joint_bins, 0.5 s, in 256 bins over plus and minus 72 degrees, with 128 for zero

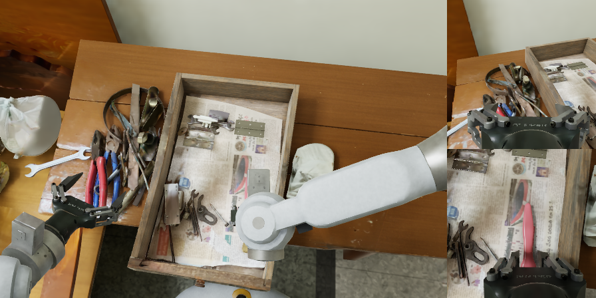R joints -160 -78 91 119 153 19 69, 294 24 30, 25 3 -97, 11 -99 -1, 32. L joints 129 -71 -75 -137 -28 30 31, 302 339 138, 79 -22 -57, -29 -96 -2, 102. Camera 89 61 951, 36 4 -93, 12 -99 0

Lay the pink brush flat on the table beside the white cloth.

129 128 129 129 129 128 129 0 128 128 128 128 128 128 128 255
